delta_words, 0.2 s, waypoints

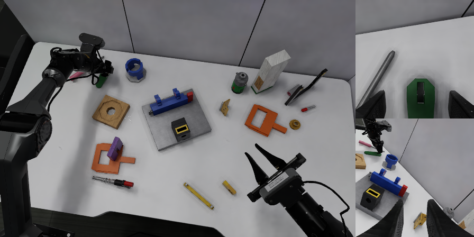R 176 605 164, -52 20 83, 73 -40 55, 22. L -273 829 546, 17 87 47, 95 -1 -32, 62. Camera 870, 0 92 38, 100 0 0

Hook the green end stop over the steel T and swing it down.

R right 0 tipaway 0 close 1 L right 6 down 14 away 3 tipright 1 open 1
